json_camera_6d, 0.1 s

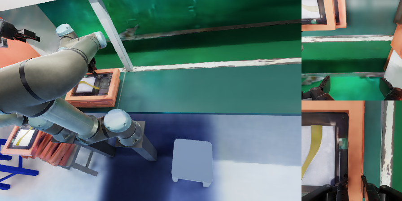R -366 -193 1038, 19 48 86, 9 -88 47, 25. L -646 -329 866, 21 0 98, -98 -2 21, 88. Camera 1612, -19 -48 -86
{"right": {"position": [-0.366, -0.193, 1.038], "rotation": [-0.978, 0.009, 0.210, 0.093, -0.878, 0.470], "gripper": 0.025}, "left": {"position": [-0.646, -0.329, 0.866], "rotation": [-0.019, 1.000, 0.009, -0.977, -0.021, 0.211], "gripper": 0.088}}

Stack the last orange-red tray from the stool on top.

{"right": {"position": [-0.399, -0.194, 1.063], "rotation": [-0.978, 0.009, 0.207, 0.091, -0.878, 0.469], "gripper": 0.000}, "left": {"position": [-0.646, -0.329, 0.866], "rotation": [-0.019, 1.000, 0.009, -0.977, -0.021, 0.211], "gripper": 0.088}}
